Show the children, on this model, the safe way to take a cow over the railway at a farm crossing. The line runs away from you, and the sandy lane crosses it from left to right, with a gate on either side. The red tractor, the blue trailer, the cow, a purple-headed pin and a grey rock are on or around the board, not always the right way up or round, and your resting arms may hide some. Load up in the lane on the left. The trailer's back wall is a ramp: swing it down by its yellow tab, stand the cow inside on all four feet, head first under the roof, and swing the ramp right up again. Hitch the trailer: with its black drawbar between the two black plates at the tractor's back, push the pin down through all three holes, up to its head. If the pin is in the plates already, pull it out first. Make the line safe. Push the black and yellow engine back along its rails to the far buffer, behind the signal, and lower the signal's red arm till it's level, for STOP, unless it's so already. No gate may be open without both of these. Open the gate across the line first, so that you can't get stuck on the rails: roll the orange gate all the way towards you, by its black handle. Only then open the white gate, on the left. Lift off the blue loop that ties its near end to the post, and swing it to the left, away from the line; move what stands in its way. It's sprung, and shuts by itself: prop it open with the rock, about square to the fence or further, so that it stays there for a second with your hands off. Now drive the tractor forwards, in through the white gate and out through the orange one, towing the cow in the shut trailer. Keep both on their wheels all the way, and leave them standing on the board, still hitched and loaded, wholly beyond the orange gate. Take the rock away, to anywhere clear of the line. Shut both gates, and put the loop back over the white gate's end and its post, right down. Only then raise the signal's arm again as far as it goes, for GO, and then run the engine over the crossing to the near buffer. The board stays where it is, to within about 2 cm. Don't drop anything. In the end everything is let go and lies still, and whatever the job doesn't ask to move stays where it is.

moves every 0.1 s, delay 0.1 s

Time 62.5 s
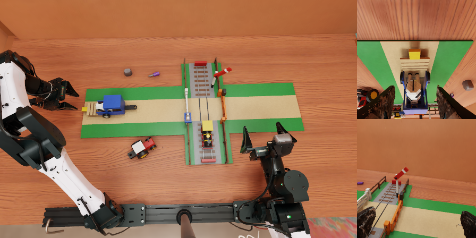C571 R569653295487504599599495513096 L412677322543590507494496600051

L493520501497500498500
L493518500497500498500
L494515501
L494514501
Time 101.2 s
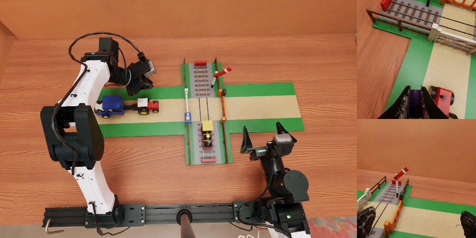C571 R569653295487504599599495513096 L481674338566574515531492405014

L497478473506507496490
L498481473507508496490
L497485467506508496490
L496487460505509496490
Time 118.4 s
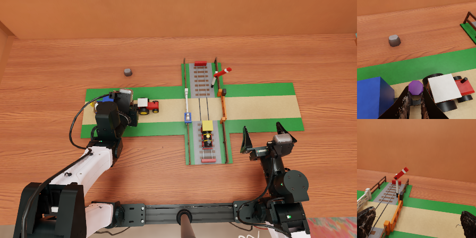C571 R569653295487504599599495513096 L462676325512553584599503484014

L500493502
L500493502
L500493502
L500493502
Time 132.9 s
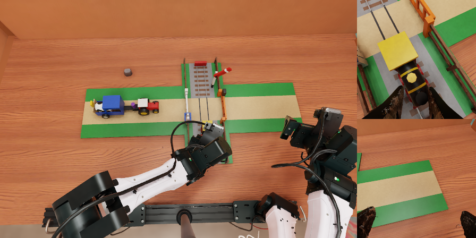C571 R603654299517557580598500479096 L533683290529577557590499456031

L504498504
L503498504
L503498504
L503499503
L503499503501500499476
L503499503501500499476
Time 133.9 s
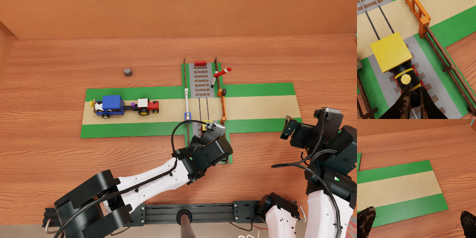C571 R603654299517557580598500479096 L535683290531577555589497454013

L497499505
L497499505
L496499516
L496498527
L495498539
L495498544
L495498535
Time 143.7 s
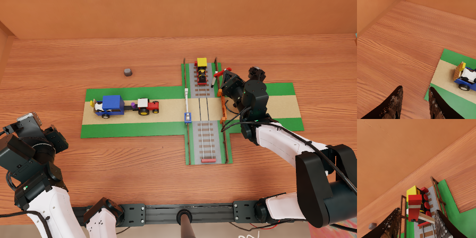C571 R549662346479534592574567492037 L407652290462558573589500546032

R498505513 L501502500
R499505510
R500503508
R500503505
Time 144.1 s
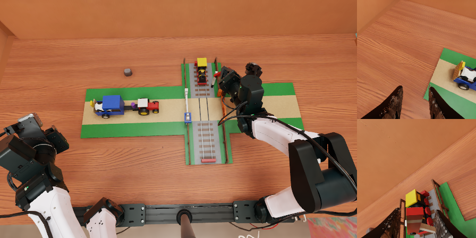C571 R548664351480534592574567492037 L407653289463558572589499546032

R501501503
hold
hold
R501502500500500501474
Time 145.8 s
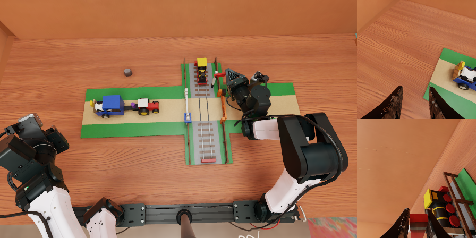C571 R550668352463513592523597495017 L407653289463558573589499546032

R507530489487500528500
R507526489487500517500
R504516494491500509500
R501510498493500508500
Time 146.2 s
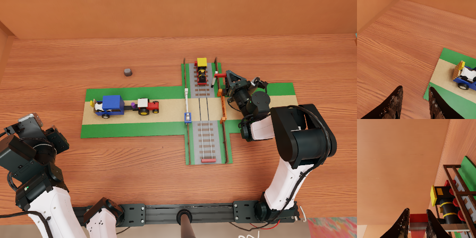C571 R550670353460506592500600494017 L407653289463558573589499546032

R502510498493500508500
R502510498493500508500
R502510498493501508500
R502510498493500508500
R503510498493501508500
R503510498493501508500
R504510498493501508500
R503510498493501508500
R503510498493500508520
R503510498493500508520
R503510498494500505512
R503508498496500503500
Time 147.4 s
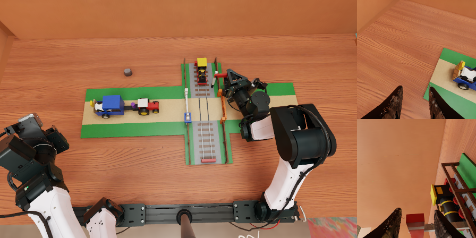C571 R550671352460507592495599490036 L407653290463558573589499546032

R503508498497500501500
R503507498
R510509485493500504500
R518512472488500509500
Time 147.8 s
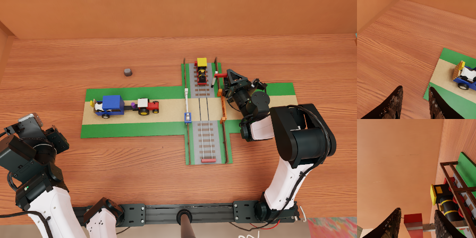C571 R550671352460507592492599489036 L407653290463558573589499546032

R521509462484499506500
R520503459483498502500
R517496471478496498500
R513486484476494498500
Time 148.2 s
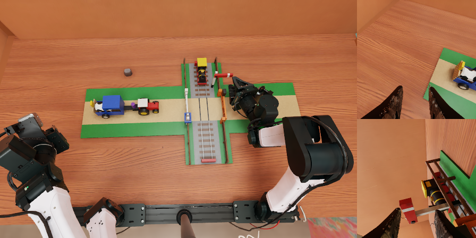C571 R556675344460524588488594469037 L407653290463558573589499546032

R510471494479491498500
R508464501482490498500
R506478500478488499500
R504490499475487499500
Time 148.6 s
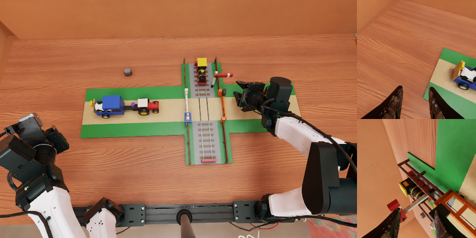C571 R559674340456557569492574433037 L407653290463558573589499546032

R504491502476486502500
R504495503476486504500
R505496502476487507500
R504495503476488510500
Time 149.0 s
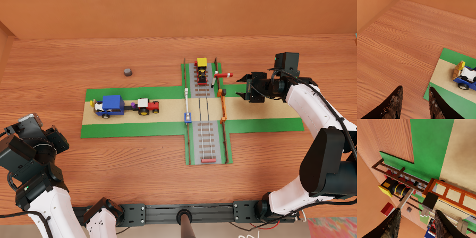C571 R560673339449577537499543410037 L407653290463558573589499546032

R504497503475490513500
R504500503473493516500
R496507503479495515500
R488513504486497514500
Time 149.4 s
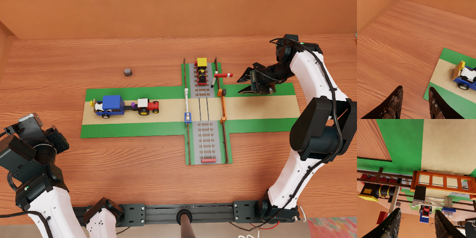C571 R561673339438579503504508400037 L407653290463558573589499546032

R488508500493499510500
R492502499497500507500
R495496498499500505500
R495496498500499504500
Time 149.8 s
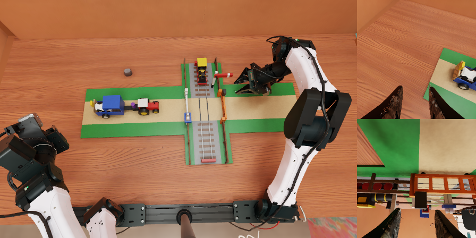C571 R560677340433574496505499400037 L407653290463558573589499546032

R496497497499499504500
R496498497499499504500
R496498497499499504500
R496499496499499504500
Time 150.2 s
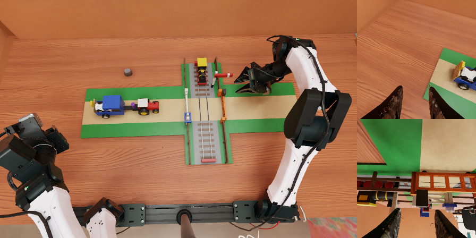C571 R559676340433574497505500400037 L407653290463558573589499546032

R496500496499500504500
R496500496498500503500
R496500495498499503500
R497500495498499503500
R497500496499499503500
R497500496499500503500
R497500496498500503500
R497500495498499503500
R497500495498499503500
R497500496499499503500
R497500496499500503500
R497500496498500503500
R497500495498499503500
R496500495498499503500
R497500496499499503500
R497500496498500503500
R497500496498500503500
R486496494501498504500
R476492493503497506500
R470495488501497507500
R470495485499498507500
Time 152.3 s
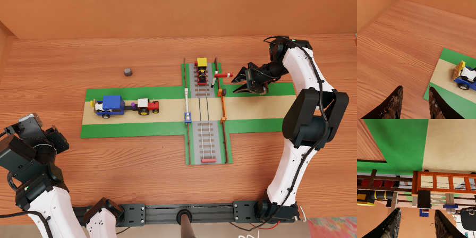C571 R556678340432573496507502400037 L407653290463558573589499546032

R478493487499500506500
R484493490500501505500
R488493491500501504500
R489493491499501504500
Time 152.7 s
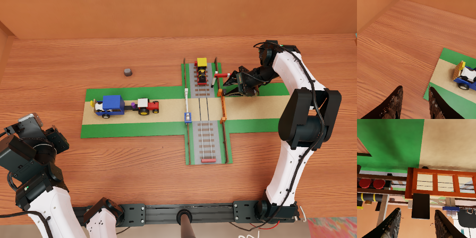C571 R550681339430571495509502400037 L407653290463558573589499546032

R491490491499501504500
R494488492499501504500
R496487492500501503500
R497487493500501503500
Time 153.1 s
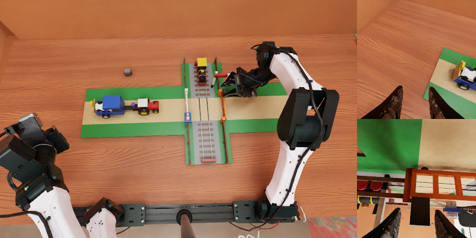C571 R548682339430571495509501400037 L407653290463558573589499546032

R497487492500501503500
R497487492500501503500
R497487492500501503477
R497487493500501503477
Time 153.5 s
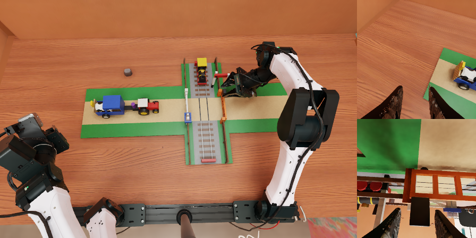C571 R548682338430571495509501400031 L407653290463558573589499546032

R497487493500500503489
R496487493501500503494
R497487493501500503494
R497487493501500503494
R502487485501501503504
R507488476502501503500
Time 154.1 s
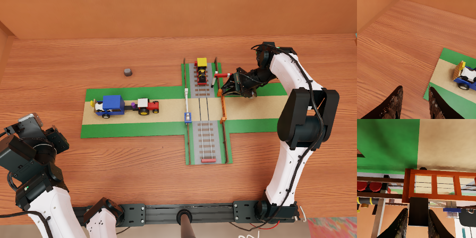C571 R548682338430571495508501400020 L407653290463558573589499546032

R507488464502501503500
R505489457502501503500
R507491454502501502500
R508493455502500500500
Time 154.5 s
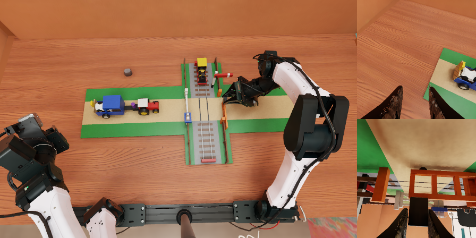C571 R549682328430571495508501400020 L407653290463558573589499546032

R509493465
R508494469
R508494471
R508494471
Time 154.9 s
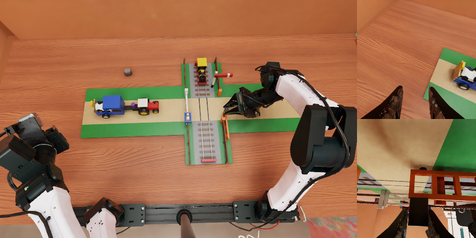C571 R549682319430571495508501400020 L407653290463558573589499546032

R508494475
R508494481
R508494484
R508494485
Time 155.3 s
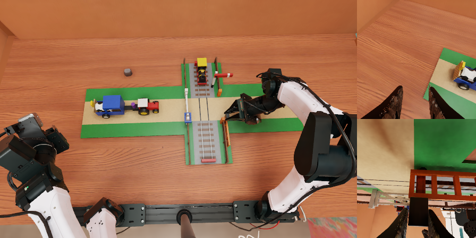C571 R549682312430571495508501400020 L407653290463558573589499546032

R508494484
R508494484
R508494486
R508494489
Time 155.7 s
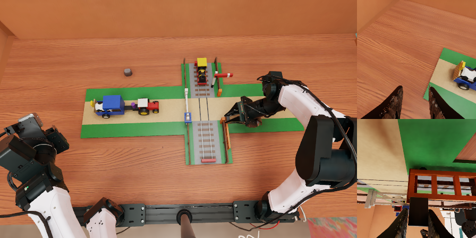C571 R549682309430571495508501400020 L407653290463558573589499546032

R508494492
R507496494501502500500
R506498495498503500500
R506498494498503500500
R506498495499503500500
R506498495499503500500
R506498494498503500500
R506498494498503500500
R506498494498503500500
R506498494499503500500
R506498494499503500500
R506498494498503500500
R506498494498503500500
R506498494499503500500
R506498495
R506498494499503500500
R506498494498503500500
R506498494498503500500
R506498494
R506498495
R506498495
R506498495
R506498495
R506498495
R506498496
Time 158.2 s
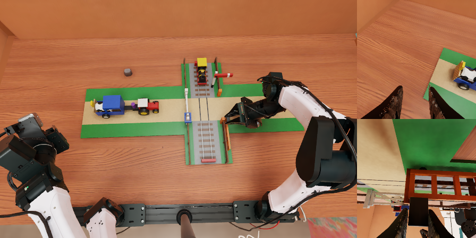C571 R550682309430571494508500400020 L407653290463558573589499546032

R506498496
R506498496
R506498497499502500518
R507498497499502500518
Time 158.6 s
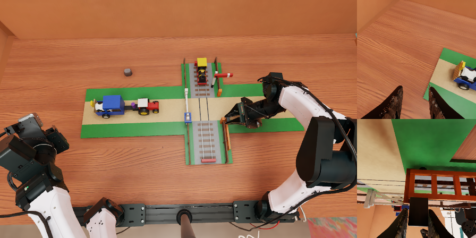C571 R550682309430571495507500400024 L407653290463558573589499546032

R515485497501502499510
R519471497504501499500
R515463500509493496500
R507461505513485493500
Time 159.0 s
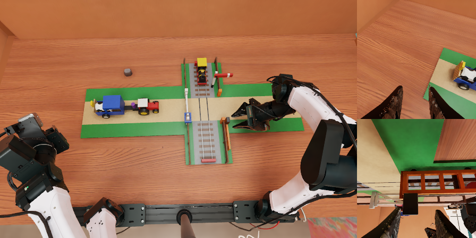C571 R556678307431572496501495400037 L407653290463558573589499546032

R486474504518472487500
R472486501520464482500
R459492498522458479500
R459493498523457478500
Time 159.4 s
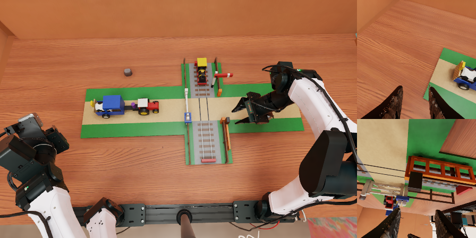C571 R552671307442581491526508404037 L407653290463558573589499546032

R461493500525457477500
R462493500525457477500
R462493502527457478500
R462492503528457479500
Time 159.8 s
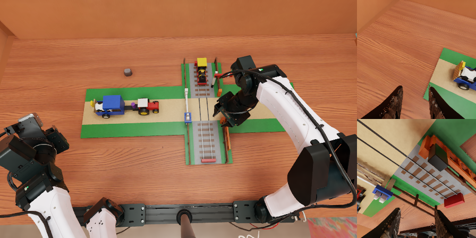C571 R538670304467594489567515427037 L407653290463558573589499546032

R460491503529457479505
R459490504530457479505
R458488505532458480500
R458487507533458481500
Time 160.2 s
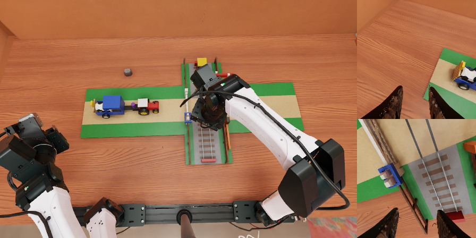C571 R524671302487599505594514468042 L407653290463558573589499546032

R472499513527468485500
R486513518520478487500
R500516512510488489500
R504514502504492490500
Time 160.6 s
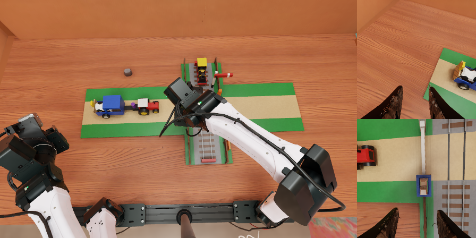C571 R514670307492595530600509499042 L407653290463558573589499546032

R501512499501494493500
R500513497499495494500
R498512496499495495500
R498512496499495496500
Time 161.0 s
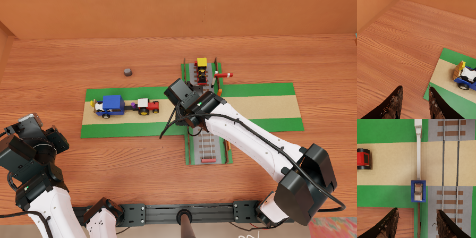C571 R515671308495594533600505502042 L407653290463558573589499546032

R498512495498495496500
R498512495498495496500
R497512495498496496500
R497512495498496496500
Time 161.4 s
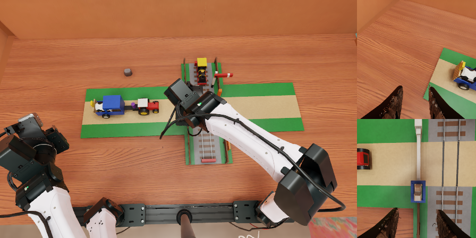C571 R515671308495594534600505502042 L407653290463558573589499546032

R498512495498496496500
R498512495498496496500
R498512495498496496500
R497512495498496496500
R497512495498496496500
R498512495498496496500
R498512495498496496500
R497512495498496496500
R498512495498496496500
R498512495498496496500
R497512495498496496500
R497512495498496496500
R498512495498496496500
R498512495498496496500
R497512495498496496500
R497524497497495494500
R496536499497494492500
R497543500496494491500
R499545498496493490500
R502539501497495492500
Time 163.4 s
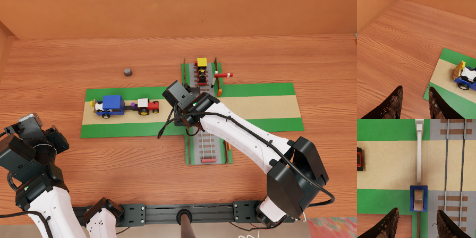C571 R514678310498595533600502503042 L407653290463558573589499546032

R506535504498496493500
R503534502497496496500
R501533499495496497500
R500527496495496497500
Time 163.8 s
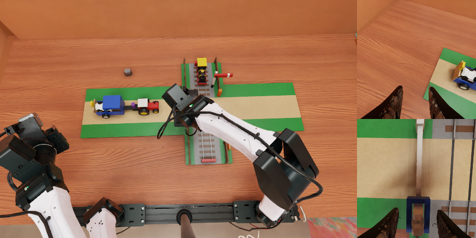C571 R514685312499594533600500504042 L407653290463558573589499546032

R499521493495495497500
R499516493496495498500
R498503496499497499500
R498490498502499500500
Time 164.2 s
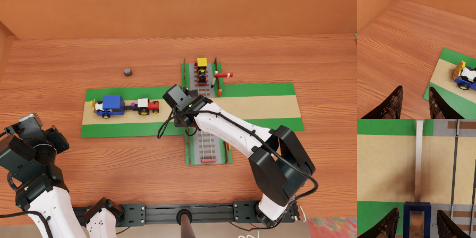C571 R515688312499595532600499505042 L407653290463558573589499546032

R498491498
R498491498
R497492498
R497494498
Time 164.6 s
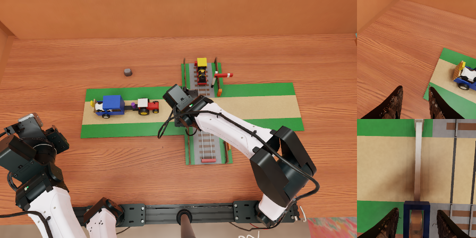C571 R515687312499595532600499505042 L407653290463558573589499546032

R497494498
R497494498
R497494498
R497494498
R497494498
R497495499
R497496499
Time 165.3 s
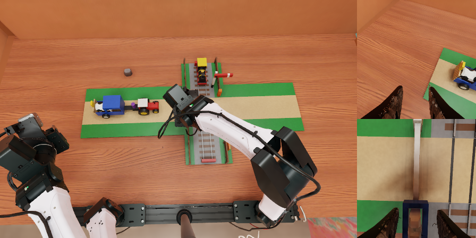C571 R515686312499595533600499504042 L407653290463558573589499546032

R498498499
R497499499
R497499499
R497499499
R497499499
R497499499
R497499499
R497499499
R498499499
hold
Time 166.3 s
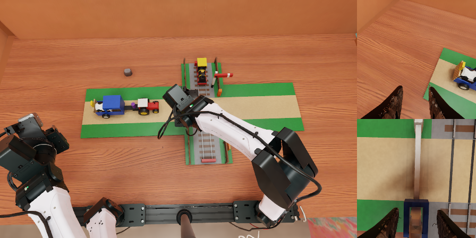C571 R515686312499594533600499505042 L407653290463558573589499546032

hold
hold
R499499500500499500477
R499499500500499500477
R499499500500499500488
